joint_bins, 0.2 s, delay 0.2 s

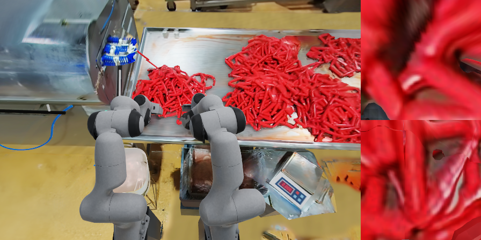R joints 11 46 -4 -109 -7 176 62, 668 -138 30, 35 -1 -94, -1 -100 0, 0. L joints -1 47 -2 -110 4 176 45, 665 188 15, 33 -3 -95, -12 -99 0, 78. Camera -149 -47 1242, 52 2 -85, 0 -100 -2

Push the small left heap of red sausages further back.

126 139 129 149 128 121 125 0 127 138 127 148 128 121 128 255
